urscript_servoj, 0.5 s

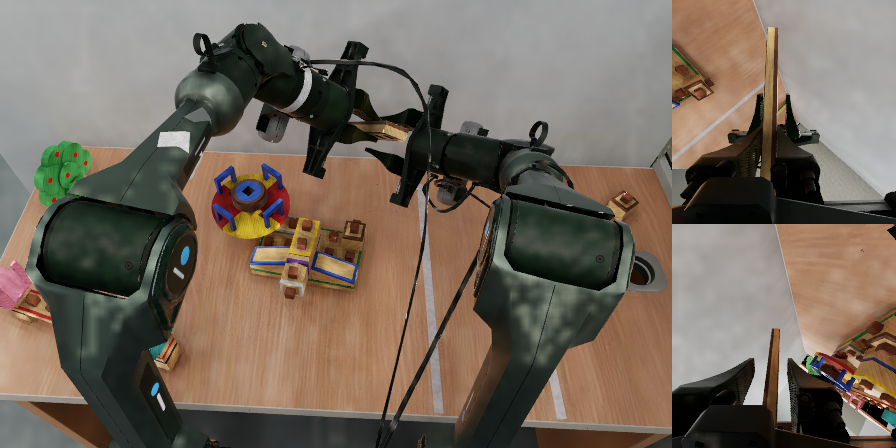R joints -14 107 -63 86 58 16, 443 -63 156, 58 73 -36, -74 28 -61, 38. L joints -12 100 -84 -42 56 -53, 402 -44 213, 34 -62 -71, 74 -29 60, 15. Camera -112 -31 712, 58 3 -81, 6 -100 0
servoj([-0.2446, 1.8640, -1.0988, 1.5052, 1.0090, 0.2876]) # right
rq_move(157) # right
servoj([-0.2111, 1.7392, -1.4700, -0.7365, 0.9812, -0.9314]) # left
rq_move(216) # left

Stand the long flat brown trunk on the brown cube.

servoj([-0.1779, 1.9183, -1.1350, 1.5596, 0.9546, 0.2677]) # right
rq_move(158) # right
servoj([-0.2112, 1.7392, -1.4700, -0.7365, 0.9812, -0.9343]) # left
rq_move(255) # left
